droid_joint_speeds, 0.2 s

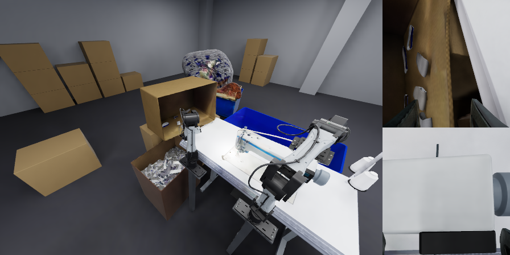R joints -12 77 98 -83 -6 -11, 277 -271 313, 49 0 -87, 1 -100 0, 98. L joints 56 96 18 54 23 79, 259 495 59, 79 47 -39, -12 -50 -86, 45. Camera -417 -184 792, 56 57 -60, 71 -70 0

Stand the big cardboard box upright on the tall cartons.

[0.00, 0.00, 0.00, 0.00, 0.00, 0.00, 0.00, 0.00, 0.02, 0.01, 0.00, 0.00, 0.00, 0.53]
